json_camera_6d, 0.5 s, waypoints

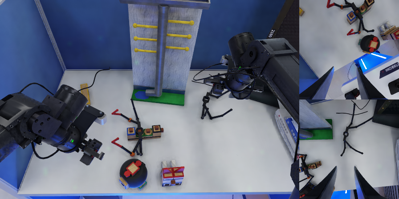R 245 -16 673, -2 34 94, 98 17 -4, 39. L -174 137 561, 15 44 88, 87 37 -33, 50. Camera 703, 1 -65 -76
{"right": {"position": [0.245, -0.016, 0.673], "rotation": [0.177, -0.925, 0.335, 0.984, 0.173, -0.042], "gripper": 0.039}, "left": {"position": [-0.174, 0.137, 0.561], "rotation": [0.478, -0.814, 0.331, 0.866, 0.374, -0.331], "gripper": 0.050}}

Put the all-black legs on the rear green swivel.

{"right": {"position": [0.230, -0.006, 0.826], "rotation": [0.384, -0.841, 0.380, 0.919, 0.311, -0.242], "gripper": 0.038}, "left": {"position": [-0.275, 0.151, 0.508], "rotation": [0.219, -0.972, 0.080, 0.966, 0.205, -0.156], "gripper": 0.050}}
